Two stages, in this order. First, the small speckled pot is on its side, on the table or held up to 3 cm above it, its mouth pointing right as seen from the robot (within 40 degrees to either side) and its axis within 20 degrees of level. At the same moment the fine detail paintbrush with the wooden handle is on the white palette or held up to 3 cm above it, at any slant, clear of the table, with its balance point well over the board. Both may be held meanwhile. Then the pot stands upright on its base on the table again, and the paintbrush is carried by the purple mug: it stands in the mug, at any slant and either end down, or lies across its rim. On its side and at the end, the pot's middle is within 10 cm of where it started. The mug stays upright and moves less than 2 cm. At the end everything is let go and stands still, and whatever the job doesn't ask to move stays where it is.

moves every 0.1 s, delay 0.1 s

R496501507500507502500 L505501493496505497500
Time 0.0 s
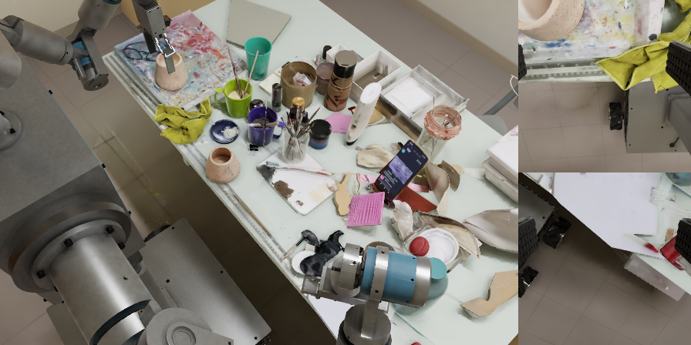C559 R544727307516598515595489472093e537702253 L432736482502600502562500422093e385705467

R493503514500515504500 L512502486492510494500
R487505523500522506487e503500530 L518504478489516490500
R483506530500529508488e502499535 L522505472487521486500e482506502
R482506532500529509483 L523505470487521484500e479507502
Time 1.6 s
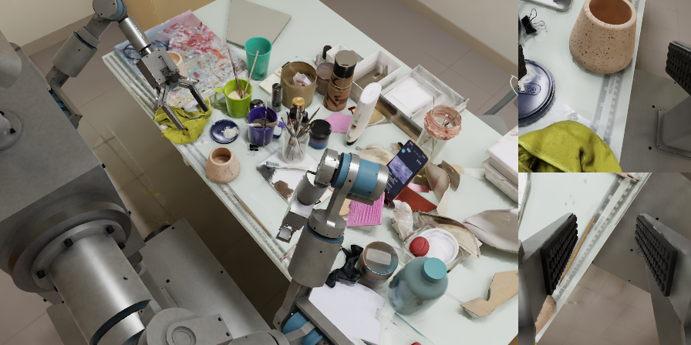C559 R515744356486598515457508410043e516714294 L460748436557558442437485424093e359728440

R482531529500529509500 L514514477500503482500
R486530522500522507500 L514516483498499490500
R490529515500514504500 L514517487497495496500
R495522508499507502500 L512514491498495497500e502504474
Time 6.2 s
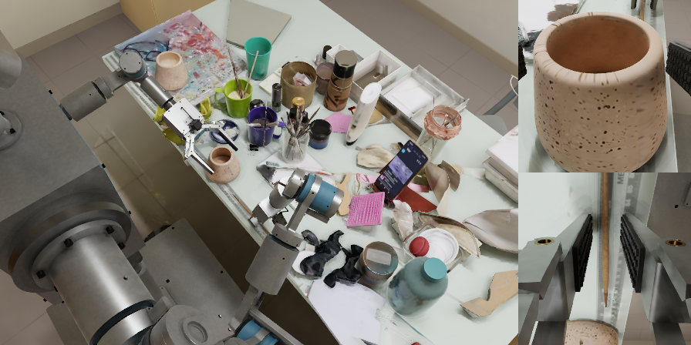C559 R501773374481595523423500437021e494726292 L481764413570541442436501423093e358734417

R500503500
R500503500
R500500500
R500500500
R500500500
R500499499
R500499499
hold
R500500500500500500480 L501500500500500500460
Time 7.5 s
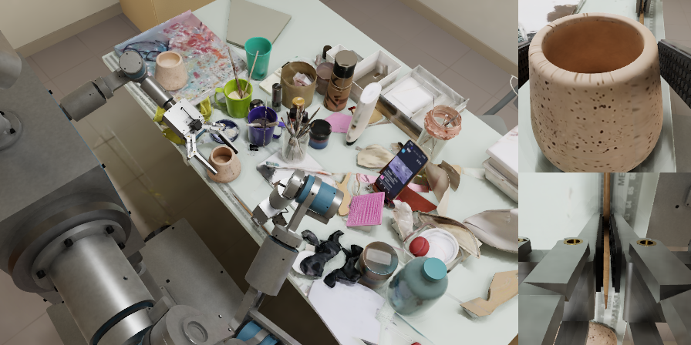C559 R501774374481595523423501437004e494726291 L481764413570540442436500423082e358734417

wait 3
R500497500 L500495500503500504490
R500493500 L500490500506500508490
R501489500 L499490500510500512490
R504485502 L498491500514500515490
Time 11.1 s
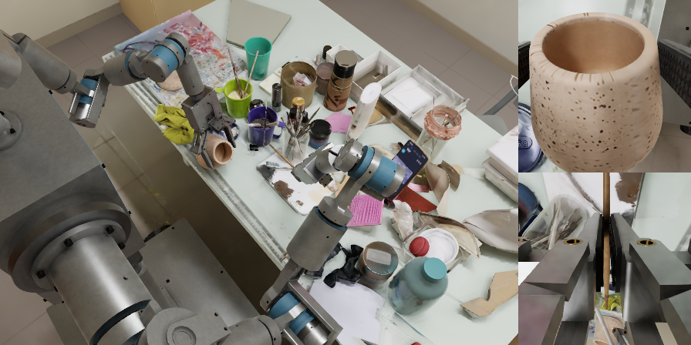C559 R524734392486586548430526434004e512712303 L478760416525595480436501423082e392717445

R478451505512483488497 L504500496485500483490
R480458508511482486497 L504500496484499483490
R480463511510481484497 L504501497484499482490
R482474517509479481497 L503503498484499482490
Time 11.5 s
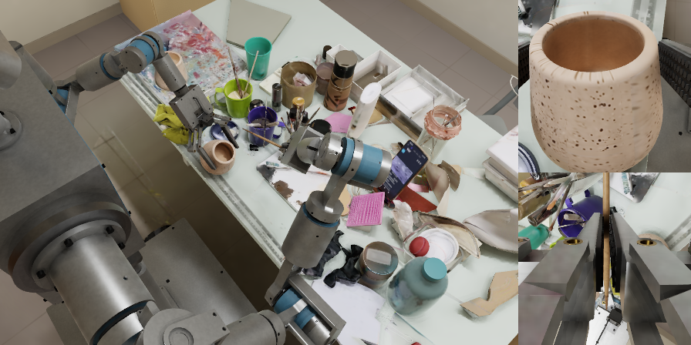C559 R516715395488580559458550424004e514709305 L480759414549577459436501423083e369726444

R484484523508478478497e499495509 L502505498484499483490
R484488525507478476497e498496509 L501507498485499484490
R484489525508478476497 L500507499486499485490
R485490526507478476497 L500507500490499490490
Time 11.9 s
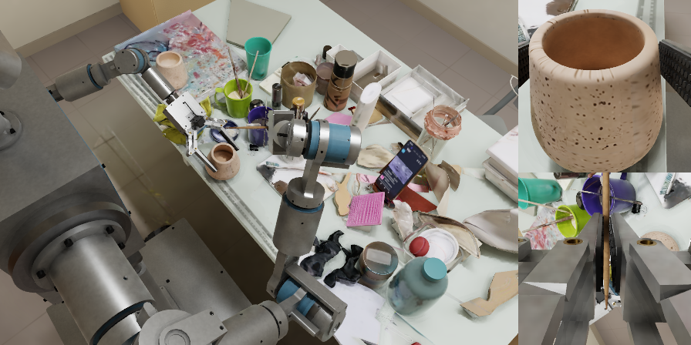C559 R509708403493576564500564423004e515706309 L481761413565554446436501423083e351730438

R485491527507479476497 L500507500494499495490
R486495533505481476497e495495512 L500504499497500498490
R487499539503484475497e489493519 L501502500
R487501545503486474497 L501500499500500499514
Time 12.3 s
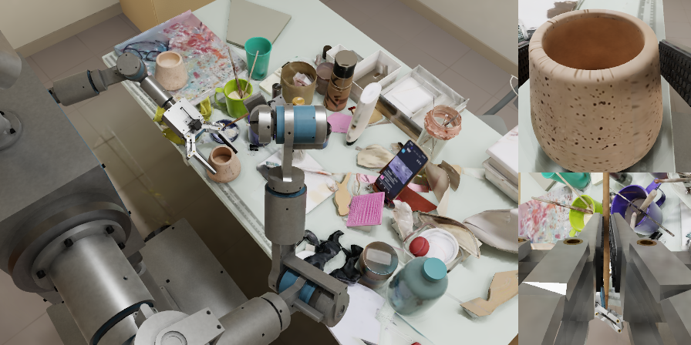C559 R503705416499571570548562438004e516704311 L481764414570542442436500423083e347731435

R489503548502487474497 L500500499500500499512
R490504547501487474497 L500500500500500500511
R490505545501486475497e481495519 L500499500500500500505
R494509540499485477497e479498516 L497496502
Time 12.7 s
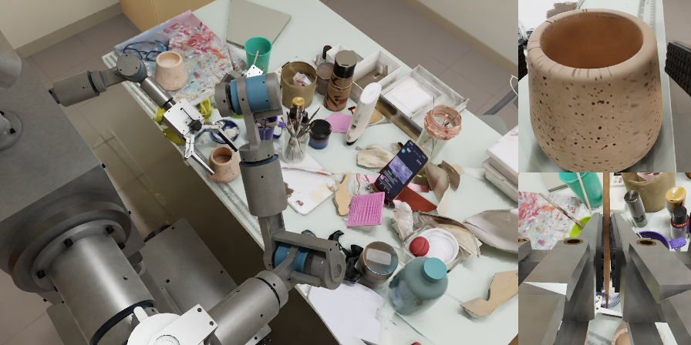C559 R498707436511567573581537454004e514698320 L481764413570541442436500423093e347731435

R496514535497486480498 L494493505
R498515534496485480498 L489488510
R499516533496485480498e488492513 L485484512
R499515530496486482498e482497512 L483482518499499499500
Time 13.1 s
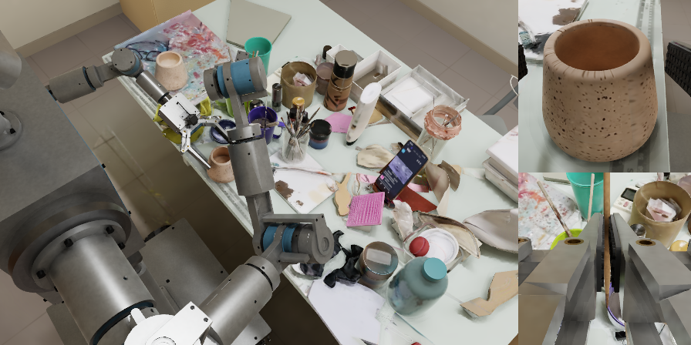C559 R497713455517565574597500477003e508694327 L478760417571540442436501423093e344730436

R498516528496487483498 L481480524498497498500
R501515519498492489498 L480477529498495498500
R502515510499496495498 L479475533498495497500
R503512505e486512498 L478475533497495496500
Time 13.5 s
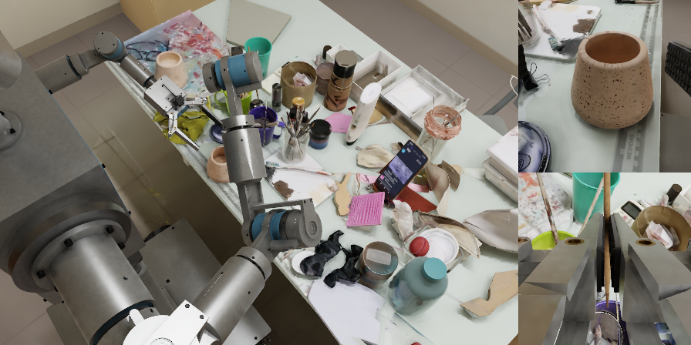C559 R497719464519565574598480492003e504692331 L471752426574538445440501420093e337728438

R502509501e484514497 L478476533497494497500
R499506500 L483481526498495498500
L488486518499497498500
L494493508
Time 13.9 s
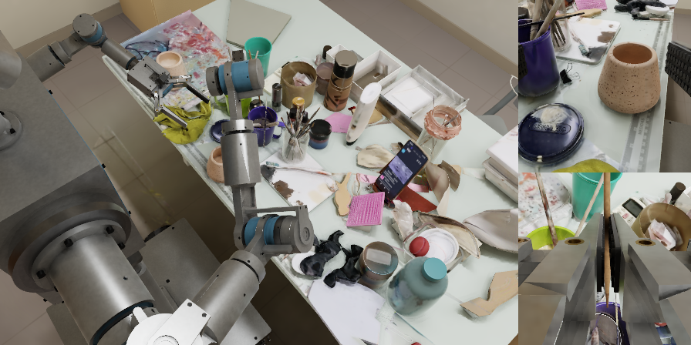C559 R498723465519565574597478495003e500696330 L462741440581532450447500415093e329725439

L499498502
hold
Le502502496
R500502499
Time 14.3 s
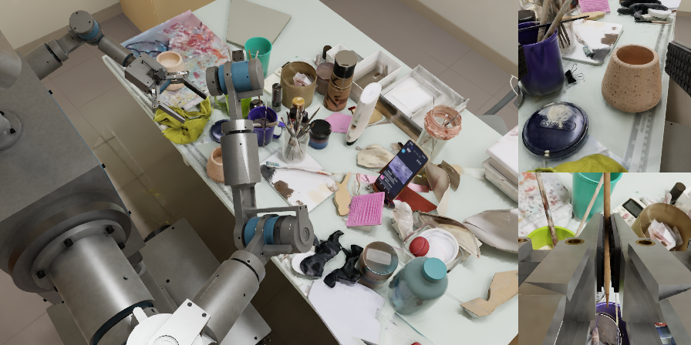C559 R498723465519565574597478495003e500696330 L461740442581531450448500415093e329725439

R499504498
R500508496
R500512494e493514492
R502515492e493516490
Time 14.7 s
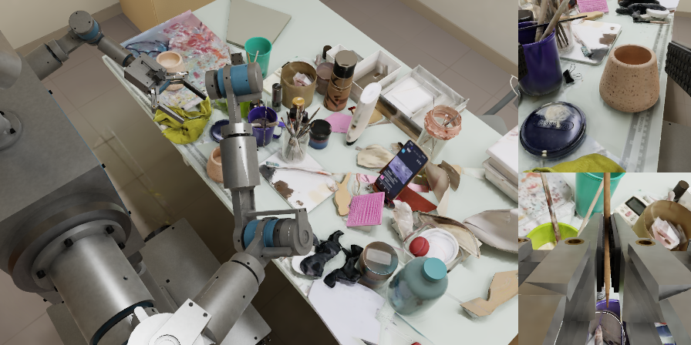C559 R497724465518565574597478495003e499697329 L461740441581531450447500415093e329725438

R503517492
R504518492
R504519491
R505518491
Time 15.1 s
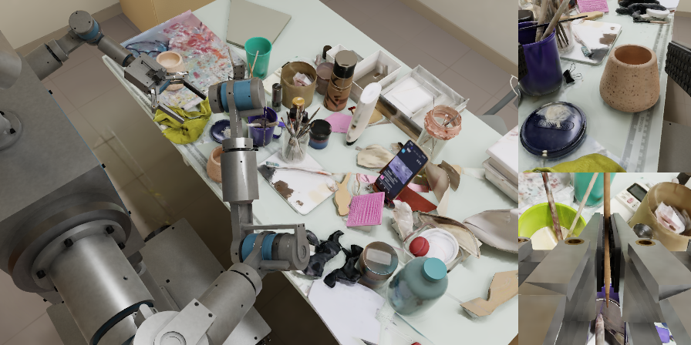C559 R498732461518565574598478495003e498704324 L461740442581531450447500415093e329725438

R505518491
R504517492
R504515492
R503513493
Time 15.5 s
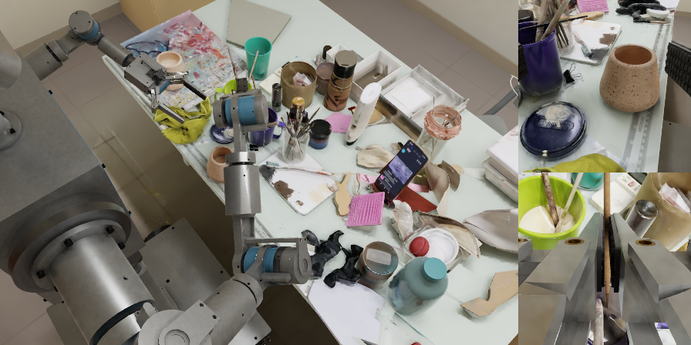C559 R500739457518565574598478495003e499708320 L461740442581531450447500415093e329725438

R502511495
R502508497
R502506497
R501503498
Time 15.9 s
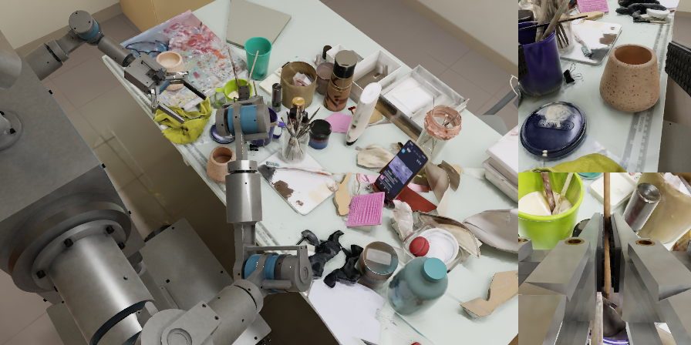C559 R501743456518565574597478495003e499711317 L461740442581531450447500415093e329725438

hold
hold
hold
R500500500500500500528
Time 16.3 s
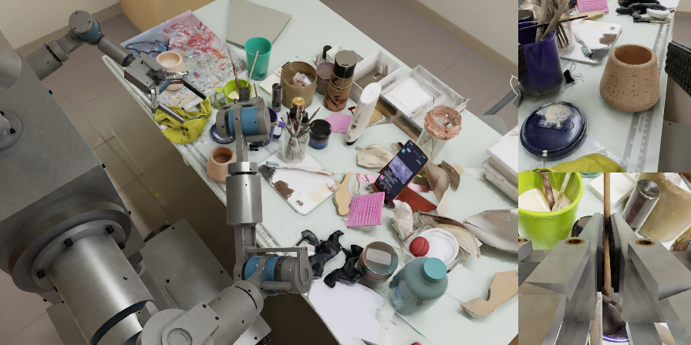C559 R501744455518565574597478495003e499711316 L461740442581531450447500415093e329725438

R500500500500500500528
R500500500500500500521
R500500500500500500505
hold
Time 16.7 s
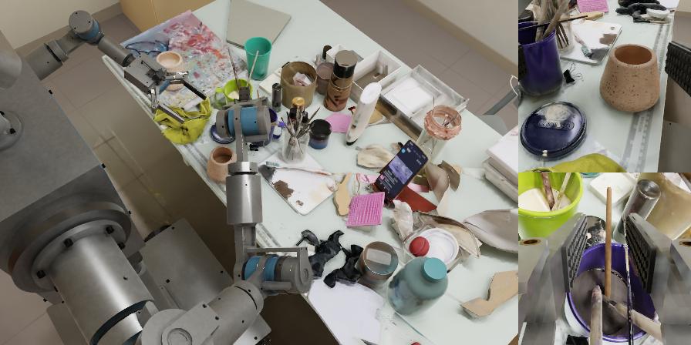C559 R501744455518565574597478495029e499711316 L461740442581531450447500415093e329725438

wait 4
R499495498
R499491496
R499485494
R498480492
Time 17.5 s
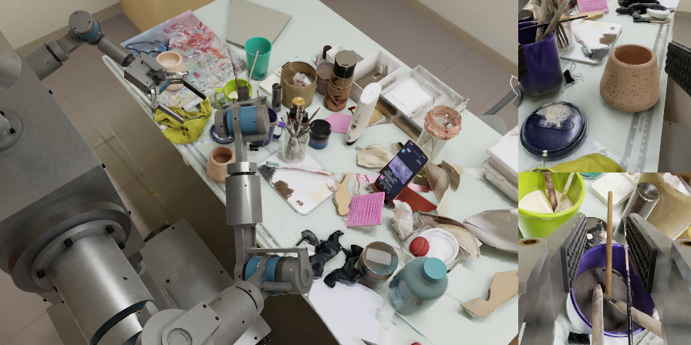C559 R500741454518565574597478495030e500711317 L461740442581531450447500415093e329725438

R498469493
R499461494
R499455495
R499452496
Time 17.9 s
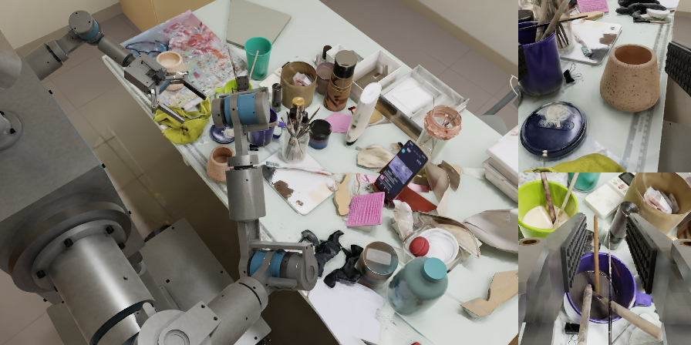C559 R501727451519565574597477495030e502707319 L461740442581531450447500415093e329725438

R499461498
R499471498
R499485499
R500496500e495501501
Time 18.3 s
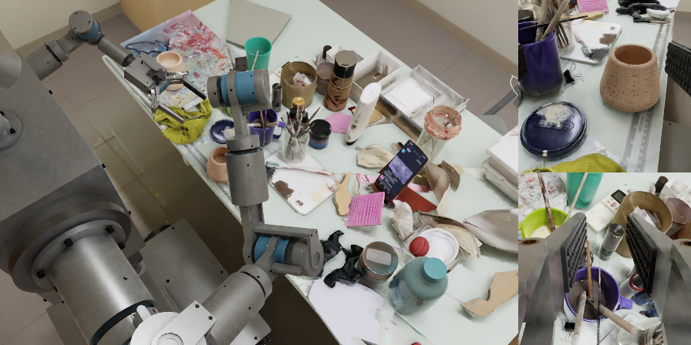C559 R500712450519564574597477495030e504701324 L461740442581531450447500415093e329725438

Re494503500
hold
hold
hold
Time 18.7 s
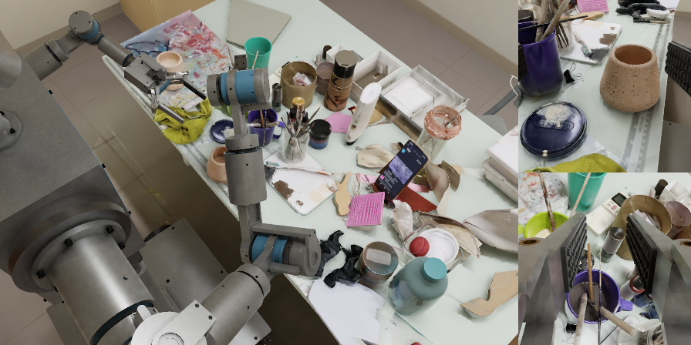C559 R500711450519564574597478495030e503701325 L461740442581531450447500415093e329725438

hold
hold
hold
hold
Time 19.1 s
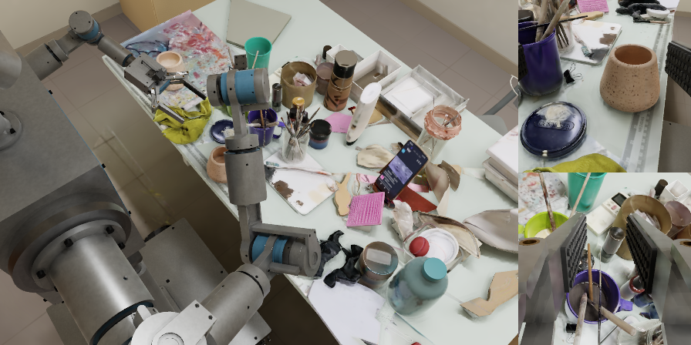C559 R500711450519564574597478495030e503701325 L461740442581531450447500415093e329725438

hold
hold
hold
hold
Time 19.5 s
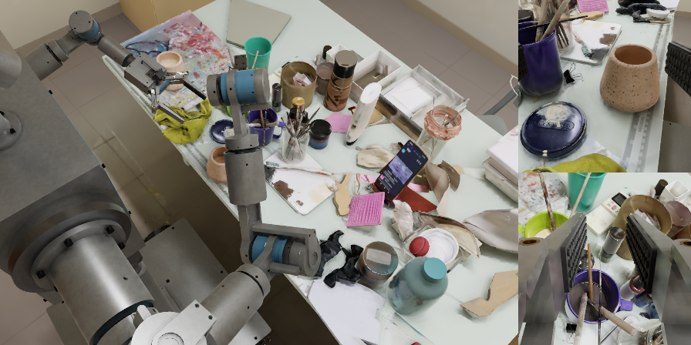C559 R500711450519564574597478495030e503701325 L461740442581531450447500415093e329725438

hold
hold
hold
hold
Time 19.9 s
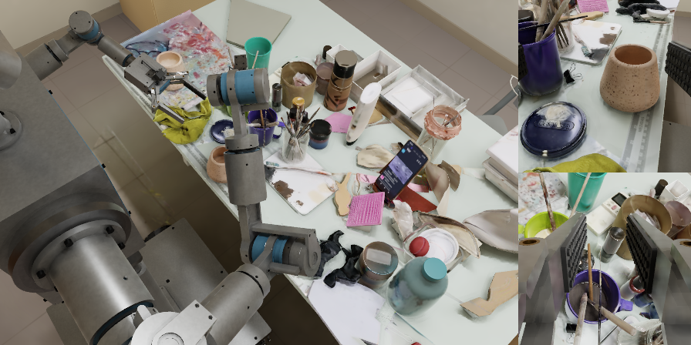C559 R500711450519564574597478495030e503701325 L461740442581531450447500415093e329725438

done
